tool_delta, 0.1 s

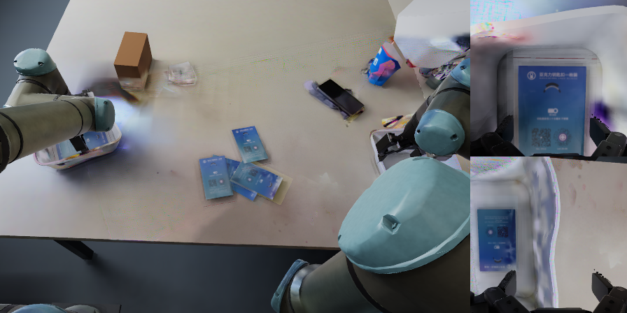R 474 710 429, 0 100 0, -100 0 -4, 87. L -419 837 538, 0 100 0, 43 0 -90, 87. Camera 858, 5 86 51, 100 -6 0

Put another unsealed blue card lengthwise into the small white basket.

R500500500500500500501 L501501476500500500501
